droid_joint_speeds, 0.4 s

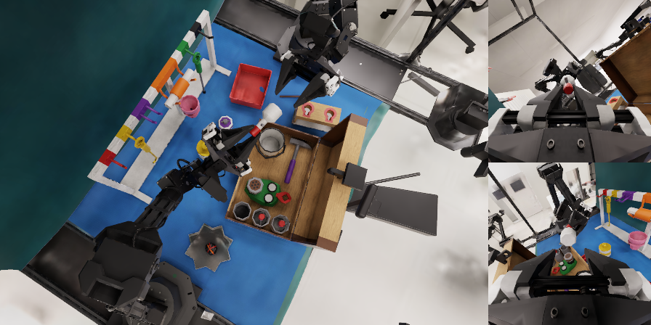R joints 37 -31 55 -96 49 129, -51 -132 280, 23 96 -18, 91 -28 -30, 56. L joints 10 19 34 41 -89 19, -22 -18 264, -46 -78 42, -75 9 -65, 18. Camera -118 201 891, 12 -22 -97, -87 -49 0

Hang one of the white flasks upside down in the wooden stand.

[0.00, 0.00, 0.00, 0.00, 0.00, 0.00, 0.18, 0.00, 0.00, 0.00, 0.00, 0.00, 0.00, 0.93]
